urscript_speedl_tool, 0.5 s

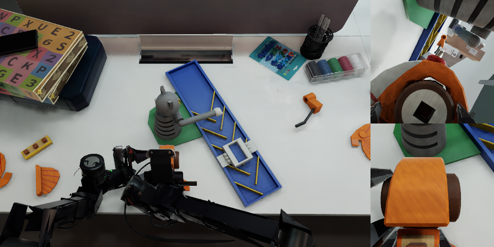R -72 833 287, 0 70 71, 100 0 0, 31. L -111 858 325, 83 28 48, 0 -87 50, 65. Camera 938, -2 88 47, 100 2 0

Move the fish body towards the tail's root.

speedl(in_tool([0.002, 0.001, -0.001, 0.00, 0.00, 0.00]), a=5) # right
rq_move(255) # right
speedl(in_tool([-0.001, 0.000, -0.041, 0.02, -0.02, 0.01]), a=5) # left
rq_move(65) # left
